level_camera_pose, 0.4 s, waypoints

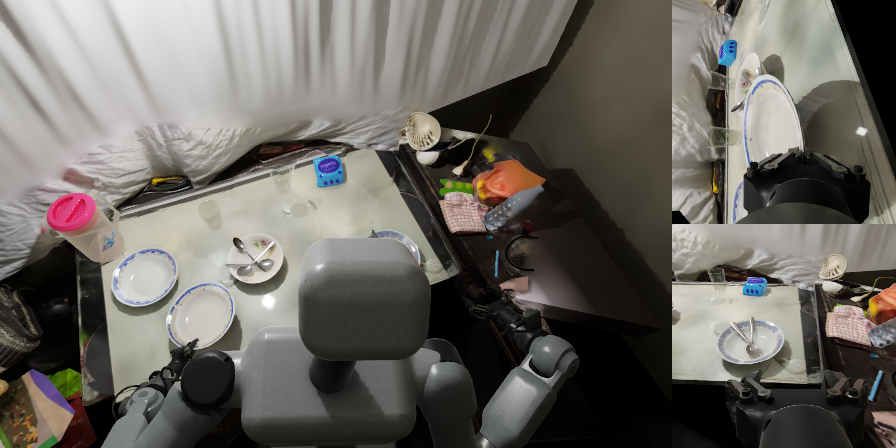R 454 1144 450, -31 58 76, 92 -2 39, 89. L -407 1285 333, 17 61 78, 7 78 -63, 7. Camera 1372, 2 86 51, 100 -3 0
R614786363469558576592498539089 L398821333517561578507578437007

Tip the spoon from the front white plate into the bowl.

L395826332510559580502580440000
